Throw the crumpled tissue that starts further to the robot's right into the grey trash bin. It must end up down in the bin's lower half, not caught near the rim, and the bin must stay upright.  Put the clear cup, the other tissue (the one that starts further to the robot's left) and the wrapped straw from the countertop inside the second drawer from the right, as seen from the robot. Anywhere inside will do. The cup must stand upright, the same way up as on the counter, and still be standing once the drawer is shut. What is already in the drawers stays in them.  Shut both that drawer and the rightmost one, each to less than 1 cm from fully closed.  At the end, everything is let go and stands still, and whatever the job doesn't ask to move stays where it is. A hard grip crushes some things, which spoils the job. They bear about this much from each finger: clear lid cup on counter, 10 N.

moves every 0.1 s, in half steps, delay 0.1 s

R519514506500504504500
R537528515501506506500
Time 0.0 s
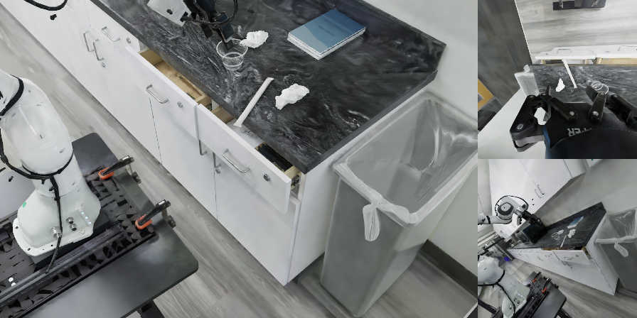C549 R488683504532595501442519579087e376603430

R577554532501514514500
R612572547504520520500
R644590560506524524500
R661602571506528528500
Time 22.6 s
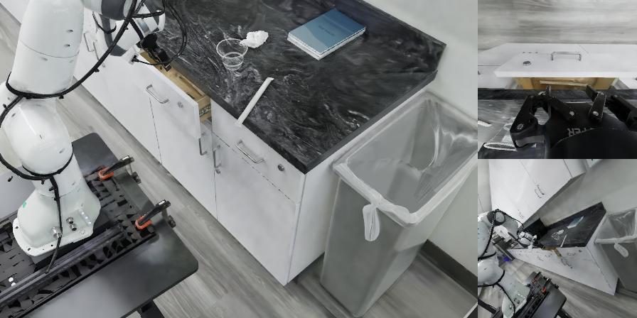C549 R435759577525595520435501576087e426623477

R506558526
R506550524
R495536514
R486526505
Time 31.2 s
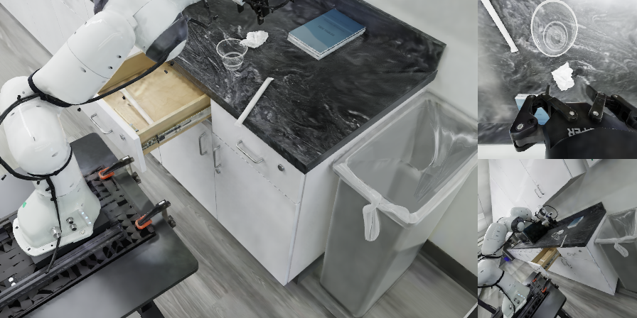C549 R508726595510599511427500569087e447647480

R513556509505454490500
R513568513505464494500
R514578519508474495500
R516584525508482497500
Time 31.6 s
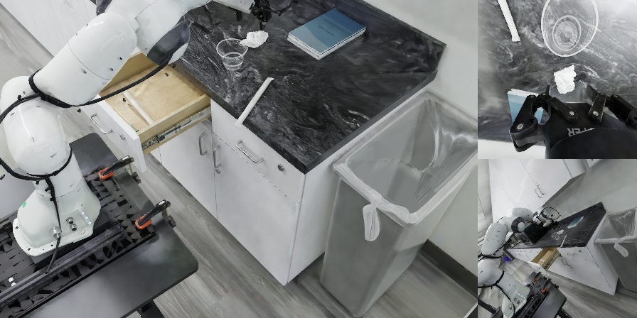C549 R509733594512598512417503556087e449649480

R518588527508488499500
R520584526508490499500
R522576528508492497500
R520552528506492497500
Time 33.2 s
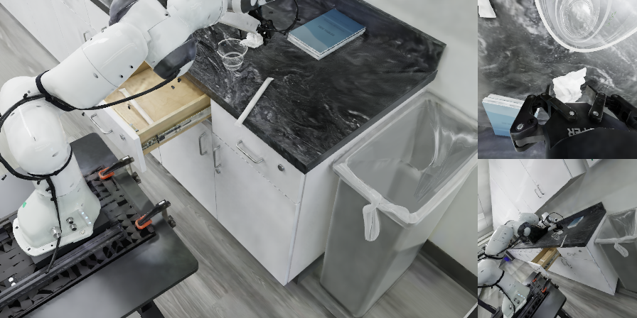C549 R512749599512598517414501552087e451659483

R498496496
R498498496
R498498496
R498498496
R498498496
R498498496
R498498496498500500460
R498498496498500500460
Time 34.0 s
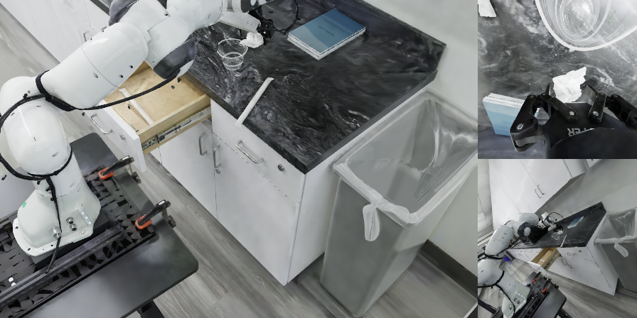C549 R512749599512598517414501552084e451659483

R498498496498500500460
R498498496498500500460
R498498496498500500460
R498502496498500500460
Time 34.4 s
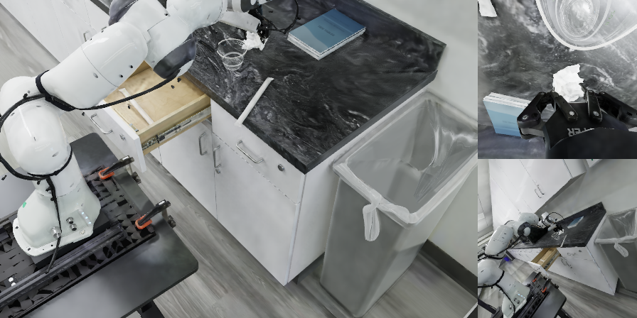C549 R512748599512598517414502552055e451659483

R498478498498500500460
R500450500500500500460
R504398506500500498460
R507354511502500498490
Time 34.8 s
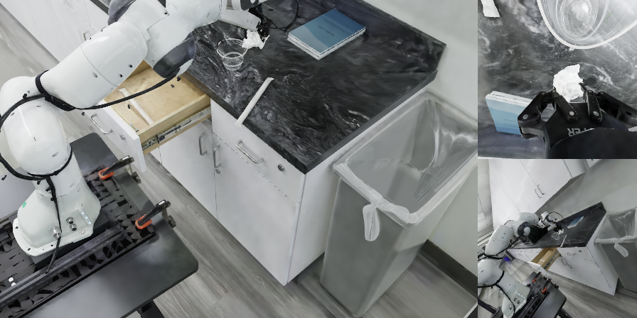C549 R513744599513598517414503551055e450656483

R486330497502516500490
R463326485504530504490
R424380456503554510490
R392434429501572514490
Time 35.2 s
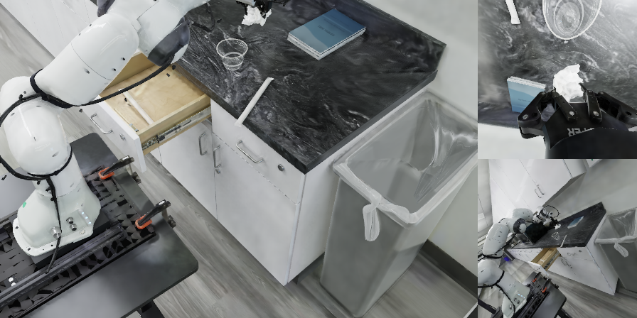C549 R511719600517597518420503560055e446646480

R369482405500584518490e436364429
R360508389500590518490e424366428
R362512385501592516490
R367510381501594512490
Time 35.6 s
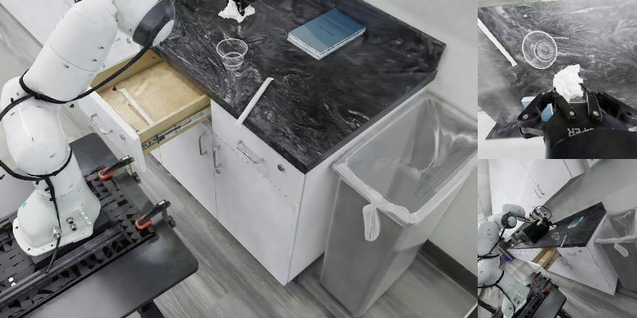C549 R492717591514598511450498587055e438631474

R367506381503594512490
R368504385503596512490
R368502389503596510490
R368500391503594510490
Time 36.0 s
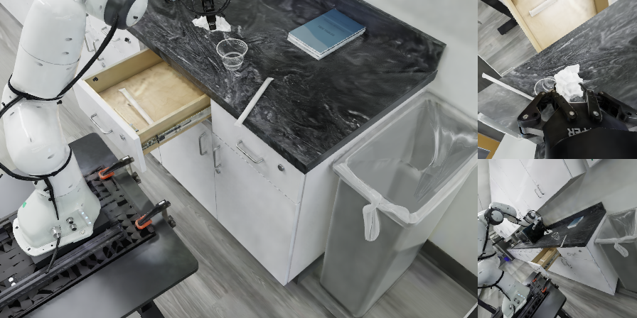C549 R473719577510599503493497600055e426618467

R367500397505594510490
R367500399505594510490
R369512401505594508490
R371522403505594508490
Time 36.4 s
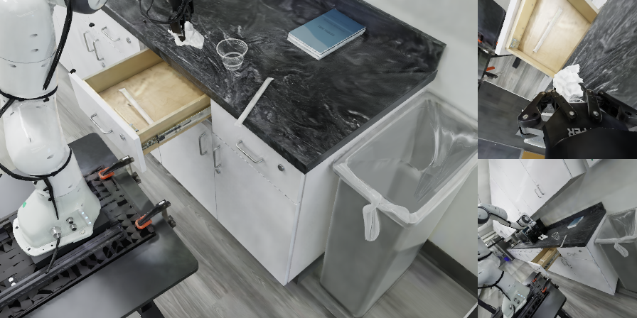C549 R454720563504600499538499593055e411609460

R386552415506584505490
R404576428506574505490
R432604452506554503490
R453622472506540503490
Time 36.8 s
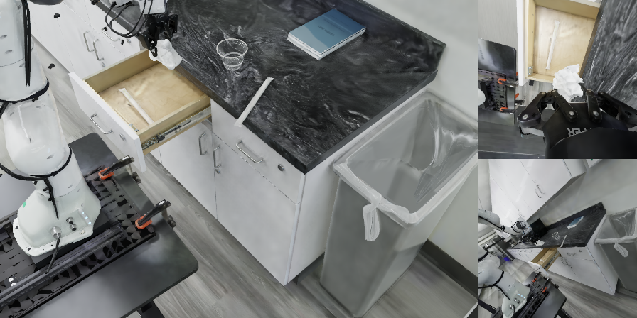C549 R439730551502600498568501573055e401605457

R471632494506524503490
R483640513506514503490
R488648525506508505490
R489654533507506507490e622570584
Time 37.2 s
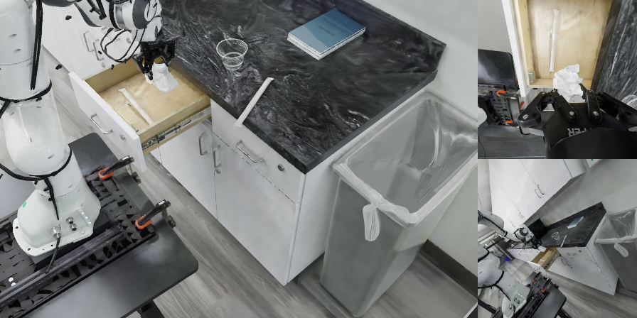C549 R438747546504600498574498567055e408608461

R487642535507506509490e603572584
R487626537505506508490
R491602539504504506490
R494588543504504504490
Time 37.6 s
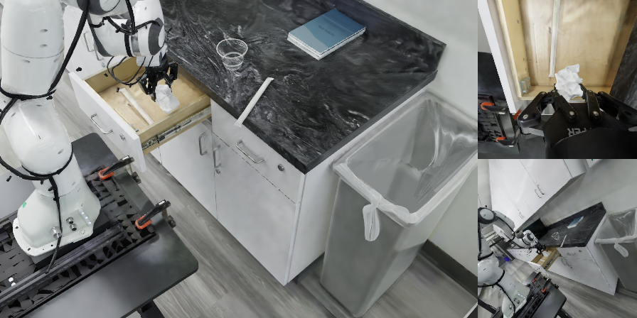C549 R437766546501600498575500566055e420616469

R497580538504504504490
R497580538506504503490
R495576537506504503490
R495574535506504501490
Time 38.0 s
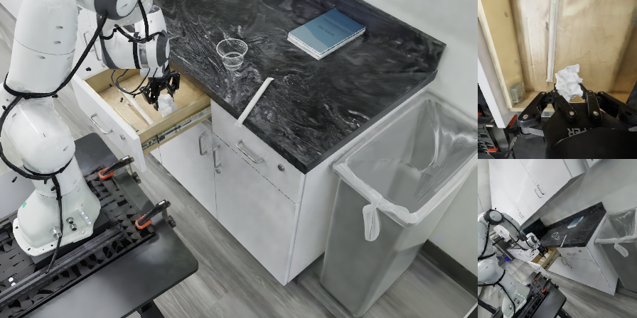C549 R438776547501600498575501566055e425622476

R493556533506504501490
R491536533506504501490
R491520533506502501490
R493512531506502501490
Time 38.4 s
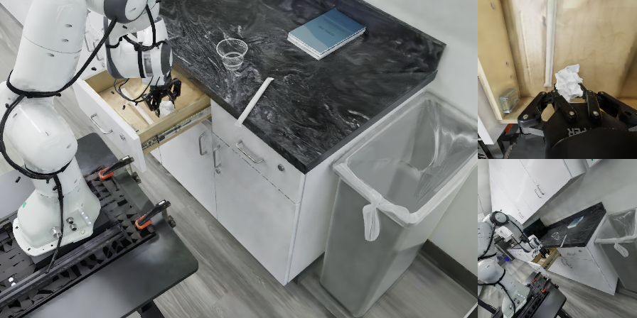C549 R438782547501600498575501566055e428626480

R492508529506504501490
R492510527504504502490
R492510523
R493510517
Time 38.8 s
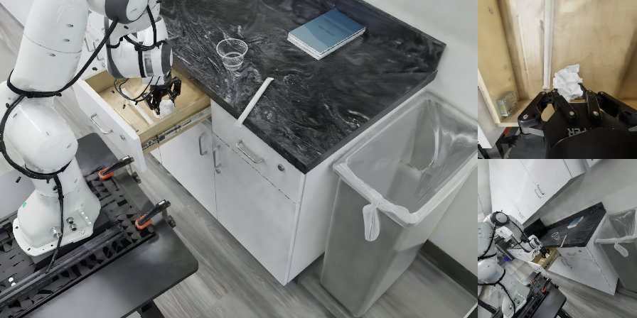C549 R437782550501600499576500565055e428627480

R497506510
R498502504
hold
R500496498
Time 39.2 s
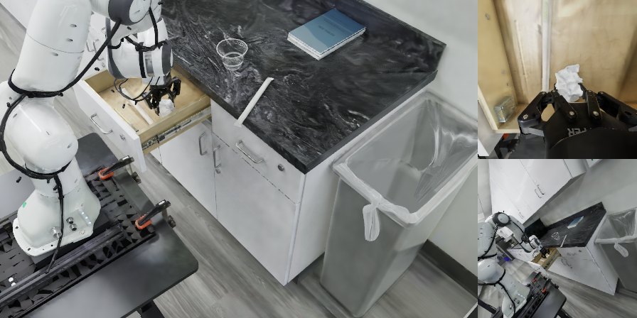C549 R437784551500600500576500565055e429628482

R500496496
R500496496
R500496496
R500496496
R500496496
R500496496
R500496496
R500496496
R500496496
R500496496
R500496496
R500496496
R500496496500500500533
R500498496500500500533
R500498498500500500533
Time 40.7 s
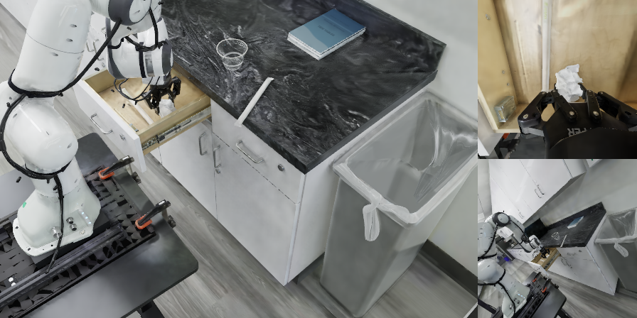C549 R437783551500600500576500565061e429628481

R500498498500500500525
R500472500500500500517
R500446500500500500508
R500396498
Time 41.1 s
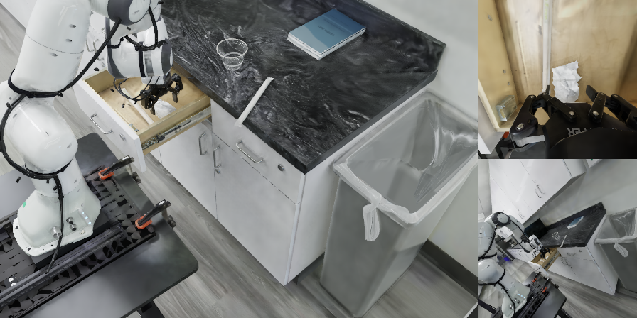C549 R437781552500600501576499565087e428625479

R499352492
R499318486
R500300480
R502294474496492498500
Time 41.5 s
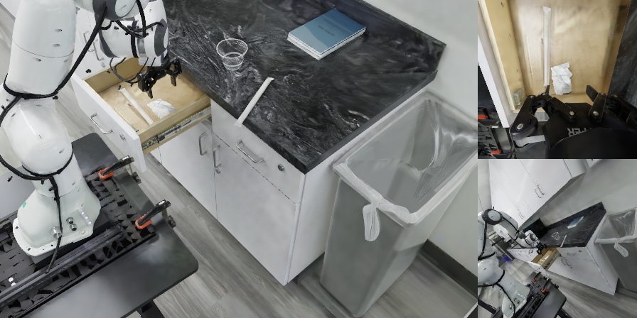C549 R437759554499600502577499563087e419616468

R502296472496490498500
R529314467496468498500
R555330463498448500500
R583376465498428502500
